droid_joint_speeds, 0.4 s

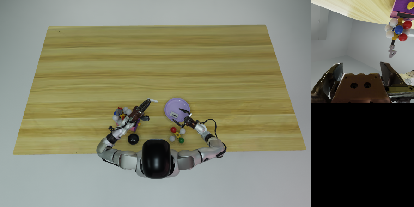R joints -34 -74 83 8 64 -57 24, 280 -125 227, 55 83 -4, -82 53 -21, 71. L joints -22 59 -21 -38 32 4 -8, 306 45 388, 69 -70 19, -21 6 98, 30. Camera -25 -7 1230, 36 2 -93, 1 -100 -2

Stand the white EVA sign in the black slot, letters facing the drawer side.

[-0.19, 0.17, -0.52, 0.44, -1.57, -0.42, -0.48, 0.11, -0.52, 0.12, -0.40, 0.28, 1.07, -0.82, 0.43, 1.00]
